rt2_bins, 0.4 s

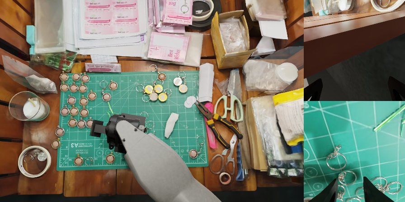R 495 -188 18, 3 -1 -100, 98 -19 3, 34. L 365 232 146, 79 -3 -62, -62 2 -79, 89. Camera 442 -233 744, 21 -2 -98, -2 -100 2

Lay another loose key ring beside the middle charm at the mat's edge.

0 127 129 126 128 129 128 158 128 128 128 128 128 128 3
